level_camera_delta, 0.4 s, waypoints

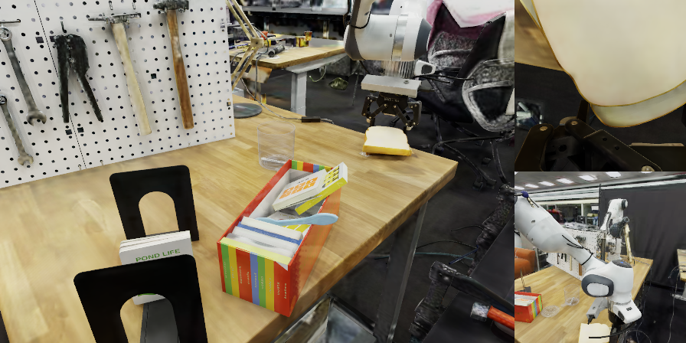R 356 387 889, -1 100 0, -80 -1 60, 88. Camera 393, -2 49 87, 100 3 0

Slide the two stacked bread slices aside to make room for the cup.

R486498486500484499500
